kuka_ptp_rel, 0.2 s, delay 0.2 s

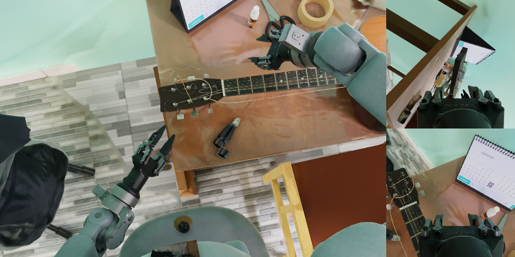R joints -27 24 -31 96 34 -31 -28, 512 -280 164, 43 37 -82, 80 -58 16, 50. L joints 81 -64 10 -77 -128 22 30, 364 -19 78, 70 -71 -5, 41 34 85, 50. Camera 133 -38 1245, 19 -4 -98, -21 -98 0

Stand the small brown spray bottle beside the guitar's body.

R: PTP_REL {A1 -1.15, A2 2.09, A3 1.79, A4 -3.87, A5 3.71, A6 0.16, A7 2.64}
R: GRIP(50.6)
L: GRIP(51.2)
